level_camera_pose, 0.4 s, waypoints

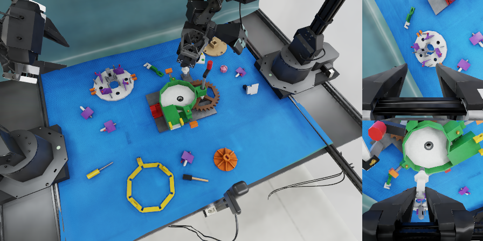R 23 441 421, -20 98 1, -25 -4 -97, 11. L -261 348 345, 42 81 41, -16 51 -85, 40. Camera 646, 2 89 46, 100 -2 0
R506610355480598501475496403011 L435587336542581541484551415040

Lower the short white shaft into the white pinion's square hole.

R503621350473596508490505401000 L435587336542581541485551415040
